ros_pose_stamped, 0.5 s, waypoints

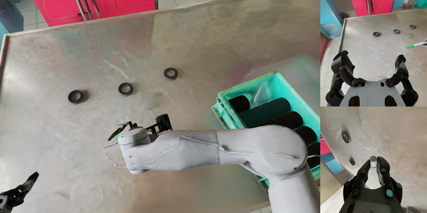R 521 -19 101, 54 -5 -84, -84 -9 -54, 17. L 456 349 214, 94 -25 -24, -26 -97 -1, 120. Camera 230 -25 791, 48 -14 -87, -28 -96 0
right_pose: {position: {x: 0.5209, y: -0.0191, z: 0.1011}, orientation: {x: -0.703, y: 0.652, z: -0.226, w: 0.173}}
right_gripper: {position: 0.0172}
left_pose: {position: {x: 0.4559, y: 0.3490, z: 0.2137}, orientation: {x: 0.782, y: -0.107, z: 0.610, w: 0.076}}
left_gripper: {position: 0.1202}

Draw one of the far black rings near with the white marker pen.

right_pose: {position: {x: 0.5786, y: -0.0670, z: 0.1145}, orientation: {x: -0.760, y: 0.543, z: -0.327, w: 0.142}}
right_gripper: {position: 0.0000}
